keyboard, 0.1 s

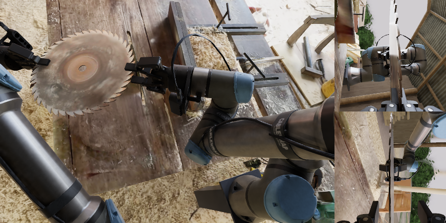R -31 492 316, -94 26 22, -26 -96 6, 55. L -299 567 378, 94 -26 -22, -26 -96 6, 4. Camera 724, 13 91 38, 99 -14 0

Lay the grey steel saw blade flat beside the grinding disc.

R> a5 f2 w1 x7 L> x4
